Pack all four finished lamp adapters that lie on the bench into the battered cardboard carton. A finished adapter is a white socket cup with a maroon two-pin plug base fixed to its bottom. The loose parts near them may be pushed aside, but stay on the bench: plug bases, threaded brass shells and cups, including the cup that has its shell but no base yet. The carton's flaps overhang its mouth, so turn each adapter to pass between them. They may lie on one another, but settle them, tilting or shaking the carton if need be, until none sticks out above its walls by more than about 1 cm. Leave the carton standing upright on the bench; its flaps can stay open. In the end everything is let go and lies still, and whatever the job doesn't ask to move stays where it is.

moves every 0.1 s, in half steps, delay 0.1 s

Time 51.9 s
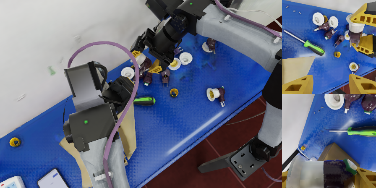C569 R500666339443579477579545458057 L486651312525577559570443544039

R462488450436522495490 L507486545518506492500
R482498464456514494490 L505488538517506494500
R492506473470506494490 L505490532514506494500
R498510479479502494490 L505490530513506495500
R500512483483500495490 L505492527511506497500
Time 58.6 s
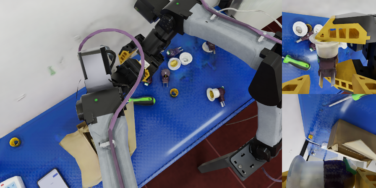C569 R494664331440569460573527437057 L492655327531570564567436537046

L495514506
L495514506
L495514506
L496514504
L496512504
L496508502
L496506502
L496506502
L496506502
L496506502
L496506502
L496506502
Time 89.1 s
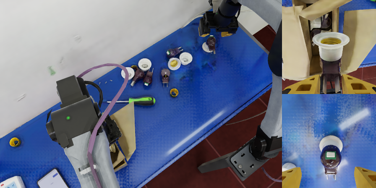C569 R567690383497600506600503503061 L474663282505600508587492549022

R510486493 L497508462482500499490
R510486493 L499506472486502500490
R511486491500502494500 L500504483492502500490
R510486493 L501502490
R508486497 L503502491
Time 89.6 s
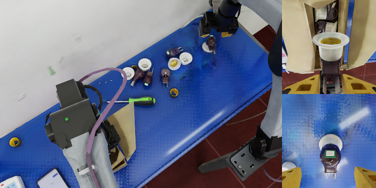C569 R567690382497600504600503503061 L473664278505600501587495549022

R507486498 L501502493
R507488498 L501502493
R507488498 L501502493
R507488498 L501502493
R507488498 L501502493
R507488498 L503502494
R507488498 L501502496
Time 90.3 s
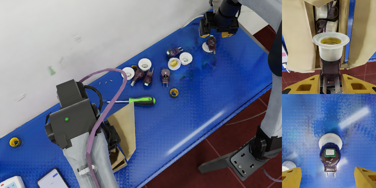C569 R567690382497600504600503503061 L473664277505600500587496549022

R507488498
R506488500
R506490500
R504490501
R504488501
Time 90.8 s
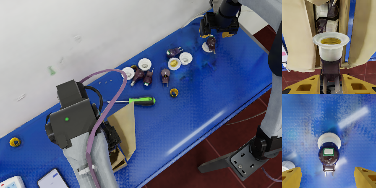C569 R568690382498600504600502503061 L473664277505600499587496549022

R504488501
R503488500
R503488500
R504490501
R504490501
R504490501
R503498500506498497500 L500504500499498499490
R503504500506498497500 L499510501497496497490
R501528499504494496500 L500526506494492492490
R500554500503492494500 L502540510493486487490
R497564500503492494500 L505552510491488486490
R496564504503494497500 L506560511493490487490
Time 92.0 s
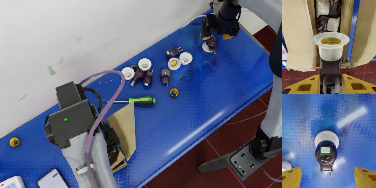C569 R569692381500600504600500504061 L473666276506600497586496551022

R497562509 L509560514495486487490
R497562509 L509554520497478489490
R497558506499496499500 L515550519493458490490
R499556501 L520548516486438492490
R500552500494496500500 L519542512481424493490
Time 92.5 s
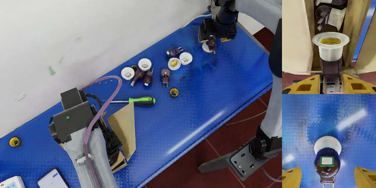C569 R568696382500600507600500504061 L475674273512599489580497560022

R500552497493496499500 L516536512479416496490
R500552494491496497500 L512532511479412499490
R501552493491496497500 L512530508477410501490
R501550493491496497500 L509526508476410502490
R501548493493496499500 L507524507473410505490
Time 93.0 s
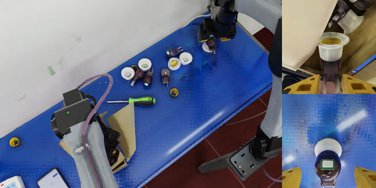C569 R568696382500600507600500504061 L476678271516598485544507590022

R503550494493496499500 L506520508473410508490
R501550493493496499500 L503514508473410511490
R501548496493496499500 L503510508472410512490
R501548493491496497500 L502508510472410512490
R501546493491496497500 L498514514466412512490
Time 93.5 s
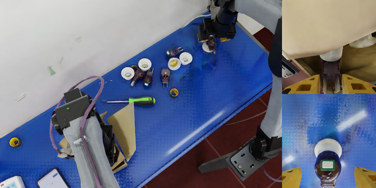C569 R568696382500600508600500504061 L476681270518596481494521598022

R501546493491496497500 L492522517462414511490
R501546493491496497500 L491530519462432505490
R501546496493496499500 L492536512465448500490
R501546496493496499500 L497532506469466495490
R501542496493498499500 L499530501474480492490
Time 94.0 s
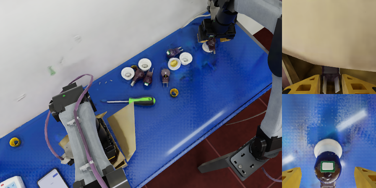C569 R568697382500600507600500505061 L475686273521594472456535583022

R501534496494498500500 L503522500480488492490
R501530496 L503514497483492492490
R501530496 L504506496486492495490
R500530494 L504504496487492496490
R500530494 L505502494487492496490
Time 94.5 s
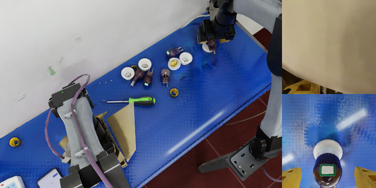C569 R568698382500600506600500505061 L474689273524592468454540579022

R501530496 L505502494489494495490
R500530494 L505502494489494495490
R501530496 L505502494489494495490
R501530496 L505502494489494495490
R501530496 L505502494489494495490
R500530494 L507502496489494495490
R500530494 L506502497489494495490
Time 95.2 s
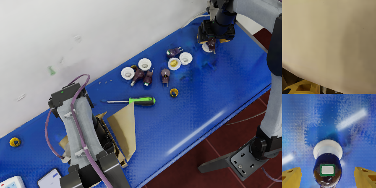C569 R568698382500600506600500505061 L474689273524591467453541578022

R500528494 L506502497493496496490
R501522496 L506500497494496497490
R500520497 L506500497494496497490
R500522494 L506500497494498497490
R500522494 L504500498
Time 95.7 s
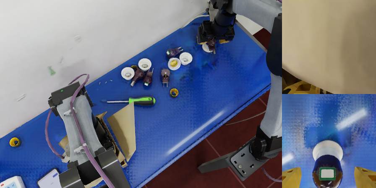C569 R568699382500600506600500505061 L474690273525590465452543577022

R500522494 L504500498
R501520496 L504500498
R500520497 L504500498
R498518496 L504500498
R498514496 L504500498
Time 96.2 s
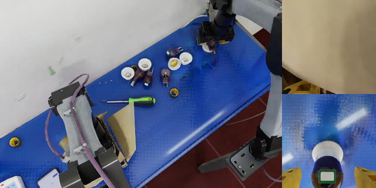C569 R568700382500600505600499506061 L474690273525590465452543576022

R498512496 L504500498
R500512497 L504500498
R500512497 L504500498
R500512497 L504500498
R498512496
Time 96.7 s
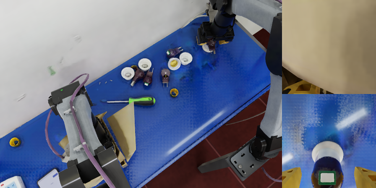C569 R568701382500600505600499506061 L474690273526589463452545576022

R498512496
R498510496
R499508499
R499508499
R499508499
R499508499
R497506497
R499506499
R499504499
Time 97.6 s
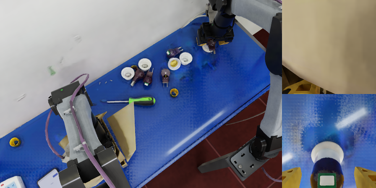C569 R568702382500600505600499506061 L474690273526589463452546575022

R499504499
R497504497
R497504497
R499504499
R499504499
R499504499
R499504499499500501460 L499502501501500499514
R497504497499500501460 L499502501501500499509
R499504499500500500460 L499500501501500501507
R499504499500500500468 L500500500
R499504499500500500468
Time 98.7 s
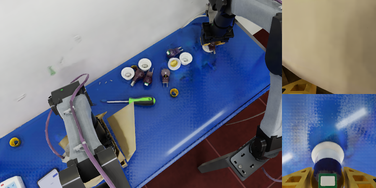C569 R568702382500600505600499506033 L474690273526589463452546575030

R499504499500500500468
R500504497
R501504499
R500504497
R500496497 L499492504506500503500
R500486497 L496482507510500504500
R500450497 L491460516520500508500
R500412497 L484436523529500513500
R491368492500504503490 L480412536542500517500
R484336485503508506490 L477396545550498520500
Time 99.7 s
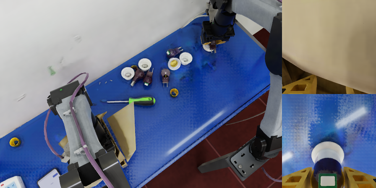C569 R568698382501600504600499506033 L474686274524591467451540577030

R452334455499520516490 L485398560554494513500
R424340426496534524490 L492408572555490505500
R387356401491548533490 L504416597561486491500
R364370394487560540490 L513418617566482480500
R353386391480566544490 L519408634574482471500
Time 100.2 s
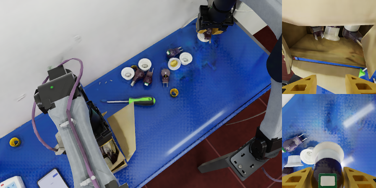C569 R555676376492600504599508494033 L473671286522597496446515583030

R351394393474572545490 L521400647580482468500
R353402391467574543490 L521392647581486464500
R354406390460574542490 L522384642580490462500
R354414381452572540490 L522392628573496464500
R352418377447572538490 L522406617566500466500
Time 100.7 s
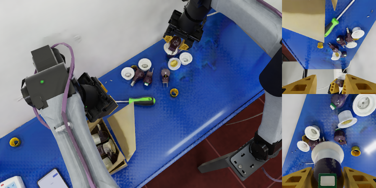C569 R525667356471595493587523457033 L480654307540584536439496579030

R355426383442566533490 L518438597552504474500
R357432392441562530490 L517460582542506482500
R385436424450550524490 L509474566534506491500
R411452449457540520490 L506480555528506496500
R446468476469528512490 L503482547525506499500
